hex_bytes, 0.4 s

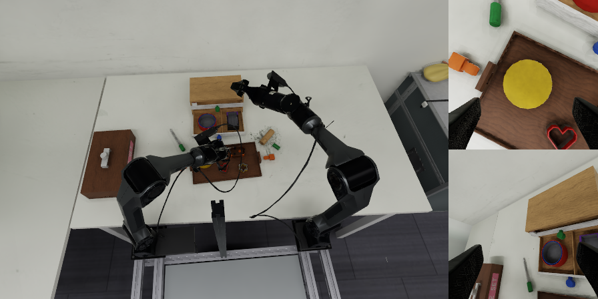R 60 669 611, -62 42 66, 67 72 17, 96. L -84 883 455, -23 91 34, 84 1 55, 97. Camera 954, -1 87 49, 100 1 0

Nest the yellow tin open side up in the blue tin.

A0371C58CA167E89B007A7FE8047FE800800800075
